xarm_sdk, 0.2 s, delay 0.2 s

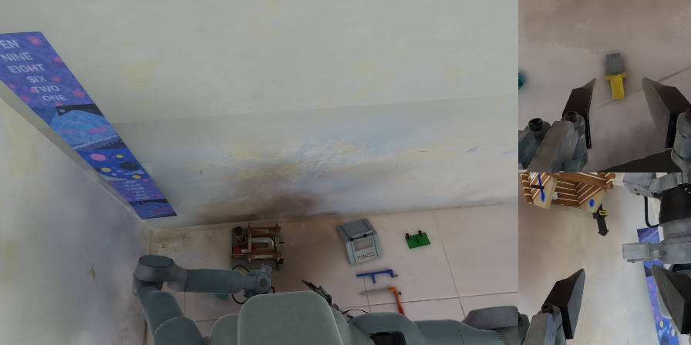R 171 -107 315, 67 64 -37, -64 75 14, 56. L 161 55 82, -10 6 -99, -46 -89 -1, 36. Camera 64 36 1572, 41 -3 -91, -8 -100 -1
right.set_servo_cartesian([170.6, -107.1, 314.6, 158.9, 66.6, -159.1])
right.set_gripper_position(465)
left.set_servo_cartesian([161.1, 55.5, 81.9, -179.5, 6.9, -27.6])
left.set_gripper_position(299)

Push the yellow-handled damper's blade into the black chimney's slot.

right.set_servo_cartesian([170.7, -106.9, 314.7, 158.8, 66.6, -159.3])
right.set_gripper_position(469)
left.set_servo_cartesian([141.5, 64.2, 66.9, -179.5, 10.6, -24.3])
left.set_gripper_position(301)
